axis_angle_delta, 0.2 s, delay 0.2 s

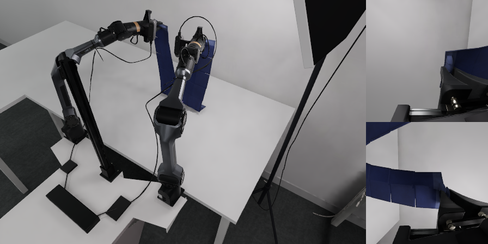R 468 -129 447, 92 31 -24, 24 4 97, 12. L 477 102 448, 96 -21 -20, -19 5 -98, 12. Camera -423 -622 1002, 58 37 -73, 55 -83 1

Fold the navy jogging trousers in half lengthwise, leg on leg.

right position: -6.4 1.2 -3.7; rotation: -0.14 0.98 -0.17 10.4; gripper: 0.0
left position: -6.7 -0.7 -3.7; rotation: 0.21 0.96 0.17 10.5; gripper: 0.0
